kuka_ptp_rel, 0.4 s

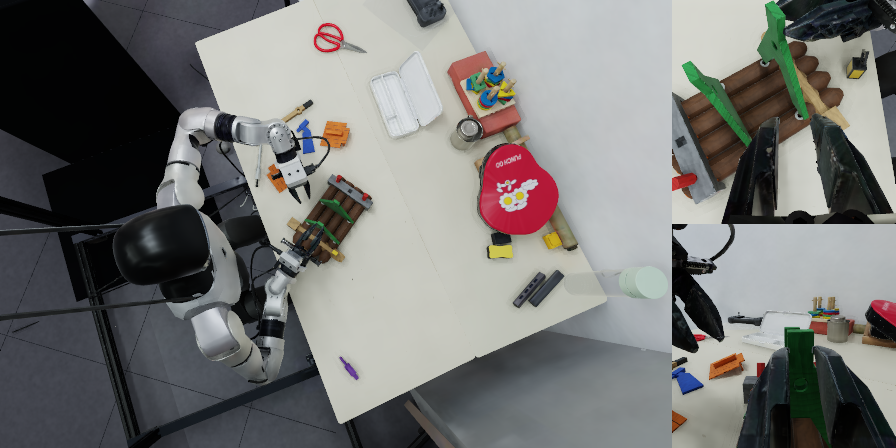R joints -13 -35 61 -16 13 -26 -34, 257 3 134, 82 53 24, 54 -84 1, 15. L joints -44 73 -28 -18 -42 32 -66, 253 91 139, 1 -76 -65, -100 -1 0, 20. Camera 240 -160 1040, 7 17 -98, 93 -37 0

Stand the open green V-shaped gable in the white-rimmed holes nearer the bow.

R: PTP_REL {A1 0.01, A2 0.67, A3 0.15, A4 2.22, A5 -0.17, A6 -1.64, A7 0.32}
R: GRIP(0.0)
L: GRIP(21.5)
